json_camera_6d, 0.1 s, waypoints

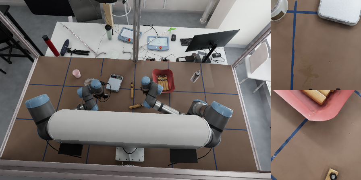R 105 49 1594, 6 42 91, 61 70 -37, 42. L -318 81 1522, -1 42 91, 100 1 1, 42. Camera 1609, 2 -42 -91
{"right": {"position": [0.105, 0.049, 1.594], "rotation": [0.789, -0.575, 0.215, 0.611, 0.702, -0.365], "gripper": 0.042}, "left": {"position": [-0.318, 0.081, 1.522], "rotation": [0.007, -0.909, 0.417, 1.000, 0.012, 0.009], "gripper": 0.042}}

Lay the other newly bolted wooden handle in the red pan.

{"right": {"position": [0.025, 0.129, 1.607], "rotation": [0.942, -0.304, 0.146, 0.337, 0.856, -0.392], "gripper": 0.042}, "left": {"position": [-0.322, 0.083, 1.520], "rotation": [0.002, -0.908, 0.420, 1.000, 0.007, 0.010], "gripper": 0.042}}
